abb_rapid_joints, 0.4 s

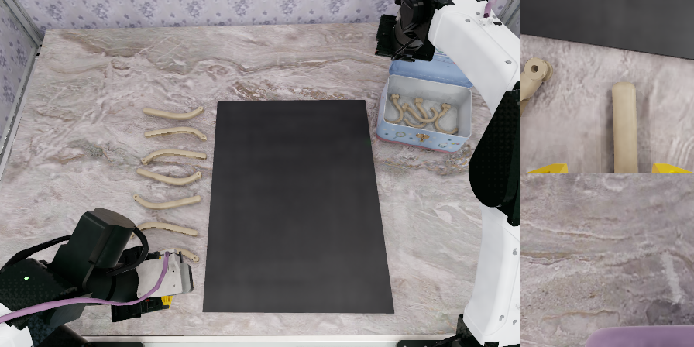R joints 9 128 115 -45 13 20, 557 -259 128, 53 -16 -84, -27 -96 1, 4. L joints -30 45 19 -40 17 48, 124 176 42, 17 -44 -88, -98 -17 -10, 33. Camera 1 -1 704, 44 2 -90, 0 -100 -2
T_ROB_R: MoveAbsJ [8.7,128.3,114.7,-45.1,13.2,20.1], vmax, fine, tool0;
T_ROB_R: g_MoveTo 3.6;
T_ROB_L: MoveAbsJ [-30.4,45.3,18.7,-39.9,16.9,47.7], vmax, fine, tool0;
T_ROB_L: g_MoveTo 33.3;

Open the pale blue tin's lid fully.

T_ROB_R: MoveAbsJ [8.4,129.1,115.9,-48.1,12.5,21.1], vmax, fine, tool0;
T_ROB_R: g_MoveTo 0.0;
T_ROB_L: MoveAbsJ [-30.7,46.9,18.1,-37.7,16.2,47.1], vmax, fine, tool0;
T_ROB_L: g_MoveTo 32.9;
